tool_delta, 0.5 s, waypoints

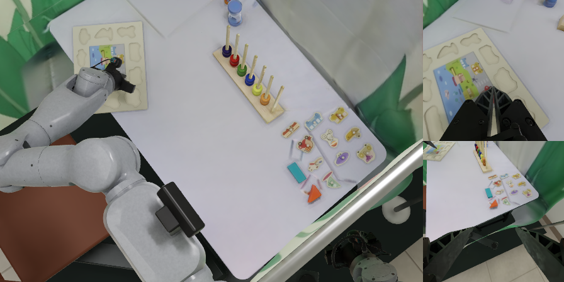R 343 1599 161, -14 82 55, 97 0 25, 78. L -275 1744 663, 21 86 47, 91 1 -42, 0. Camera 1780, 0 97 26, 100 0 0

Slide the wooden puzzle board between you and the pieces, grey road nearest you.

R500500500500500500501 L539340519536502440500
